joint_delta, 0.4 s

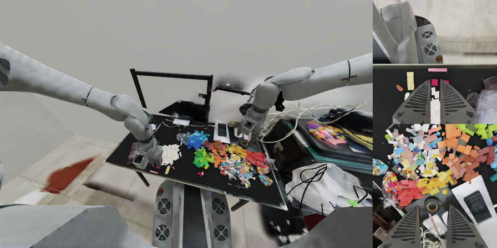R joints 61 -62 -154 -122 -5 -11 60, 311 -326 109, 15 -15 -98, 72 69 0, 70. L joints -46 51 149 -127 32 -24 -46, 182 201 20, 0 0 -100, 23 97 0, 21. Base. Camera -108 25 597, 75 1 -67, 0 -100 -1

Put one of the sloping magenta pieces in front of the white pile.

R500500500500500500500502 L472500498490490468496507 B500500500
